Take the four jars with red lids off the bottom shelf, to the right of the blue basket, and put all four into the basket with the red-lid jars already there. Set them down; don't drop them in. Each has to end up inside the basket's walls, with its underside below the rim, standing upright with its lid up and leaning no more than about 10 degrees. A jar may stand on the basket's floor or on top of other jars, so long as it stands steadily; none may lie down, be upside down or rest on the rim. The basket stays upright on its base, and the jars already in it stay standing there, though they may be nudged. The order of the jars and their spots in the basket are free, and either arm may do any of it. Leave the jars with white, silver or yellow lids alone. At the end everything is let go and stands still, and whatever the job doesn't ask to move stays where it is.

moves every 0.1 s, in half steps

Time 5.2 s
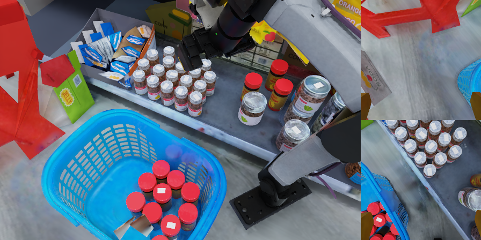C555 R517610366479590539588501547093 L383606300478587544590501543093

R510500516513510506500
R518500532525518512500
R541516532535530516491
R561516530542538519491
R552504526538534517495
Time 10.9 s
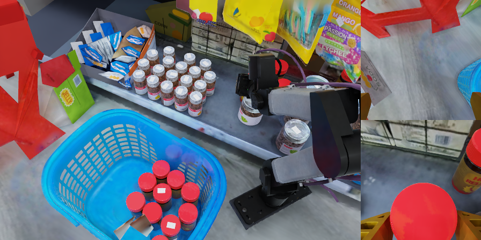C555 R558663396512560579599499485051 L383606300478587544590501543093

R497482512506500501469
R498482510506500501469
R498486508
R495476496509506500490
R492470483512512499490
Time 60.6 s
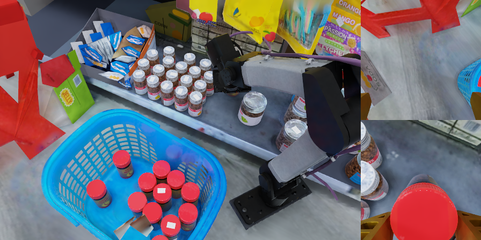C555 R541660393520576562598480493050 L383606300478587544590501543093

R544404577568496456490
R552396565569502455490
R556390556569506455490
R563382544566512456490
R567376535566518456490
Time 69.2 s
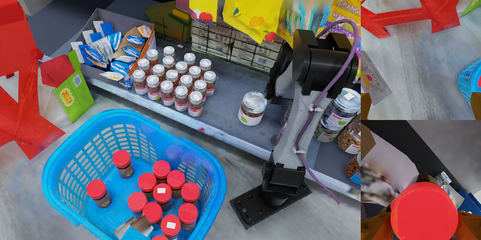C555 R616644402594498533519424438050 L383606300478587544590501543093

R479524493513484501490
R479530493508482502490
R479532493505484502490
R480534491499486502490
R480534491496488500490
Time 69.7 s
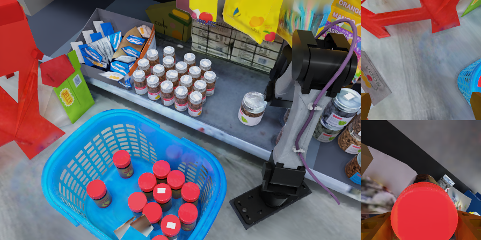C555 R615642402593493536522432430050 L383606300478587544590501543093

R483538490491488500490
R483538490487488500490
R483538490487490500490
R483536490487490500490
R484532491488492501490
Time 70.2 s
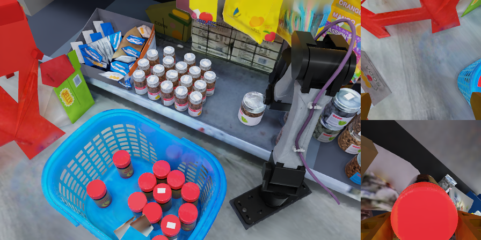C555 R615645402592494538524431432050 L383606300478587544590501543093

R489520495493494501490
R492506498
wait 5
R506496496
R511496494503504499490
R516496490503506499490
R519496487503508499490
R516496490503506499490
R521494488503508499490
R525494483503510499490
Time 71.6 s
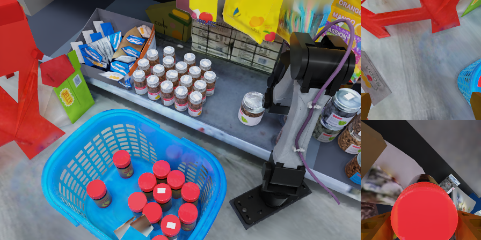C555 R614648401591496540526428435050 L383606300478587544590501543093

R525494485503510499490
R525494485503510499490
R525494483503510499490
R523494484503510499490
R524494482503510499490
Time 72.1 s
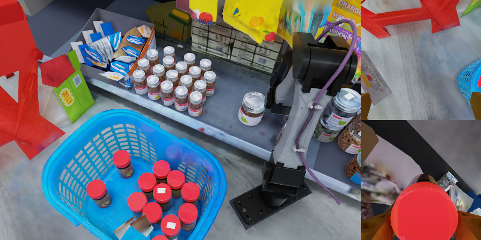C555 R616648399592496538524428434050 L383606300478587544590501543093

R524492480503510499490
R524492482503510499490
R524492480503512499490
R524492480503512499490
R524492482503510499490
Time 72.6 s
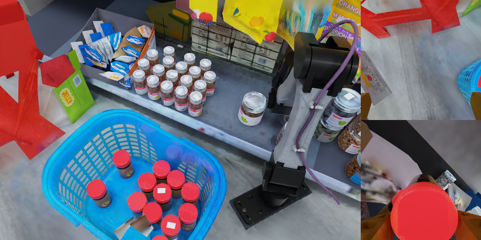C555 R617648398593496536523428434050 L383606300478587544590501543093

R525492479503512499490
R526492477503514499490
R523492480503512499490
R523490478503512499490
R526490477503514499490
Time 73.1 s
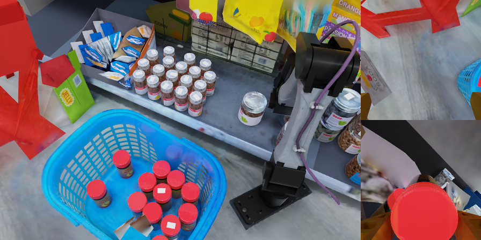C555 R619648397594496534522429433050 L383606300478587544590501543093

R526492477503514499490
R523492480501512498490
R519492482501510498490
R516492483501510498490
R516492485501510498490
R516492485501510498490
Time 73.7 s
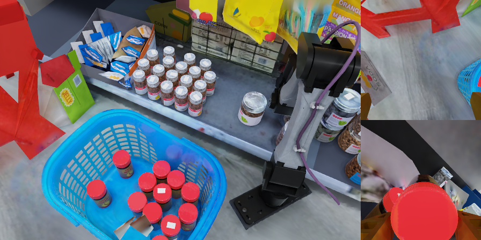C555 R621647396594496533520429433050 L383606300478587544590501543093

R513492486501508498490
R509492489501506498490
R505492494
R502492496
R501492498
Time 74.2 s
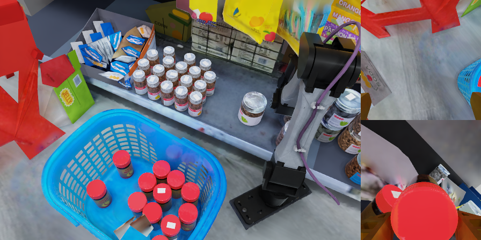C555 R622647395595496530518428433050 L383606300478587544590501543093

R500492500
R500492500
R500492500
R500492500
R500494500
R500494500
R500494500
R500494500
R500494500
R500494500
R500494500
R500494500
R500494500
R500494500
R500496500505500502490
R500500500509500504490
R499504502511500505490
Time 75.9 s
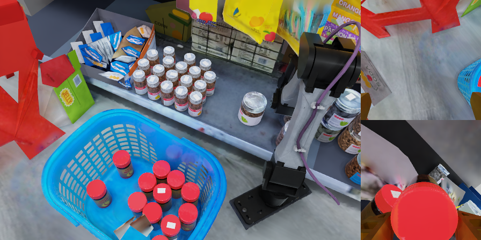C555 R622647394595496529518429432050 L383606300478587544590501543093

R499506502512500508490
R499508502512500508490
R499512502511498509490
R498516504508498510490
R500518504508498510490
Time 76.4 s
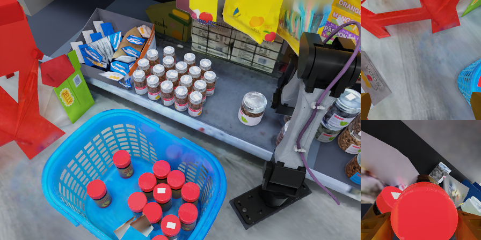C555 R622647394596496529520435427050 L383606300478587544590501543093

R500518504502498510490
R500518504498498508490
R500518504495498506490
R498518504493498506490
R498518504491498505490
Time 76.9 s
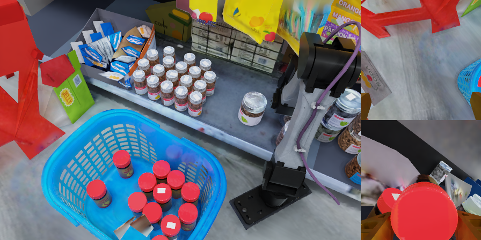C555 R622648394596496529521439424050 L383606300478587544590501543093

R498518504491500505490
R498518504489500506490
R498518504487500505490
R498520504485500504490
R498522504485500504490
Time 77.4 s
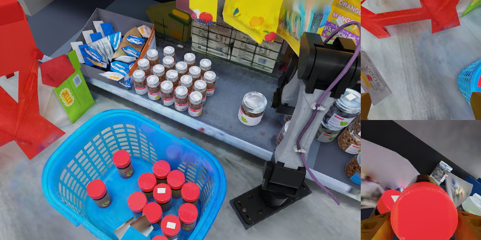C555 R622647394596496529521441422050 L383606300478587544590501543093

R500524504485500504490
R498520504488500503490
R498514504490500502490
R499510502493500501490
R499510502493500501490
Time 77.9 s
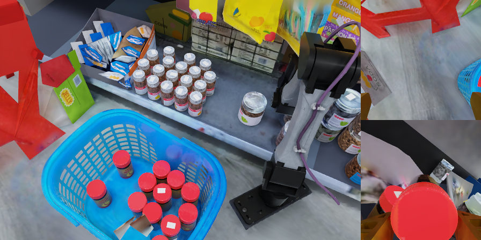C555 R622649394596498529522438425050 L383606300478587544590501543093

R500510500493500501490
R500510500
R500508500
R500508500
R500508500
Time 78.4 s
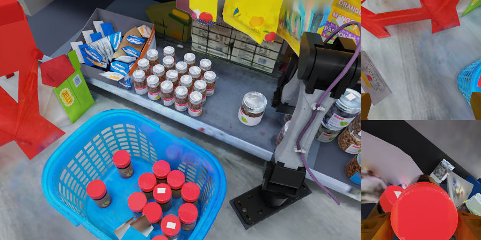C555 R622649395596499529522438425050 L383606300478587544590501543093

R501508498
R499508497
R499508497
R498508499
R501508498
R494508504497498501490
R488508508497496501490
R482506511497494501490
R478508514497492501490
R475508517496490500490
R471508520496488500490
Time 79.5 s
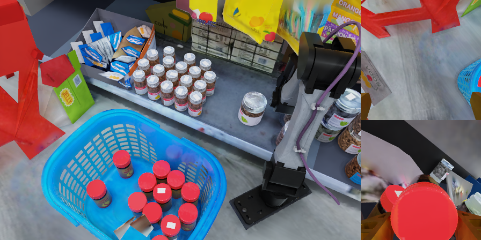C555 R622649395596499529522437425050 L383606300478587544590501543093

R471508520496488500490
R470508522497486501490
R470508523497486501490
R470508523497486501490
R473506521498486499490
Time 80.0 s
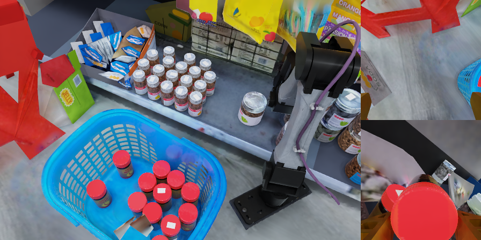C555 R619649396595499530523437426050 L383606300478587544590501543093

R478506519498488499490
R482506516498488499490
R484506517498488499490
R484506517500488500490
R484506517500488500490
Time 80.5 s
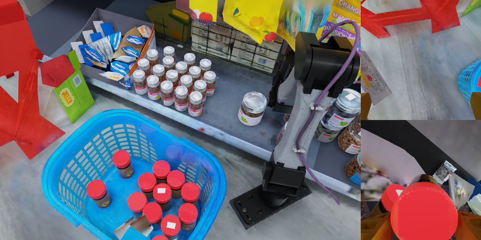C555 R618649396595499531523436426050 L383606300478587544590501543093

R484506515500490500490
R488506512500490500490
R491506509500492500490
R495506506500494500490
R498506505
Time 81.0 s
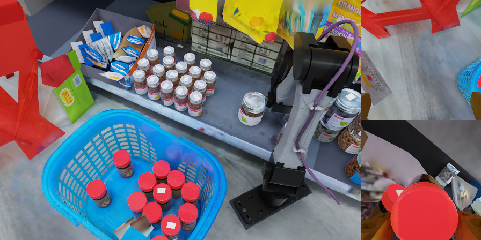C555 R617649398594499534526437427050 L383606300478587544590501543093

R498506504
R499504502
R499504502
R500504500
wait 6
R497502503497498501490
R493502506497496501490
R489502510497494501490
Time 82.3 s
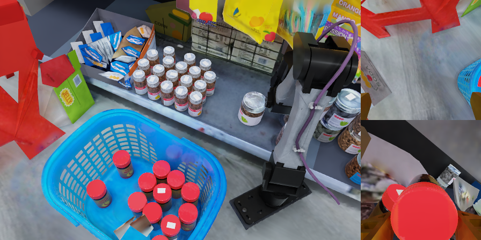C555 R617649398594499535526437427050 L383606300478587544590501543093

R484502515497490501490
R481502518497490501490
R479502517497490501490
R480502515497490501490
R480502515497492501490
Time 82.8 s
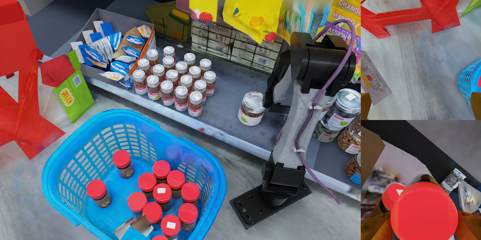C555 R613649401591499540531437429050 L383606300478587544590501543093

R481502513497492501490
R481502513497492501490
R483502514497492501490
R483502512497492501490
R487502509497494501490
